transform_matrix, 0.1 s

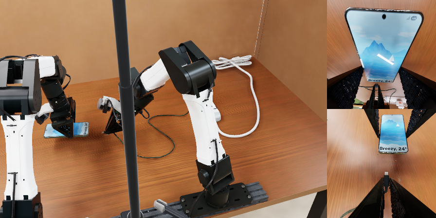R 353 -3 57, 7 71 -70, 99 -15 -6, 10. L 387 120 66, -9 -19 -98, 99 -14 -6, 72. Camera -551 63 820, 76 -22 -61, -28 -96 0
right matrix: 0.152 0.986 0.065 0.353 0.684 -0.153 0.714 -0.003 0.714 -0.064 -0.697 0.057; gripper: 0.010
left matrix: 0.126 0.988 -0.086 0.387 0.971 -0.141 -0.194 0.120 -0.204 -0.059 -0.977 0.066; gripper: 0.072

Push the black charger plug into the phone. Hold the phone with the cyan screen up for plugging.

right matrix: 0.110 0.989 0.095 0.367 0.669 -0.144 0.729 0.017 0.735 -0.017 -0.678 0.071; gripper: 0.000
left matrix: 0.125 0.988 -0.095 0.386 0.971 -0.141 -0.192 0.121 -0.203 -0.068 -0.977 0.064; gripper: 0.055
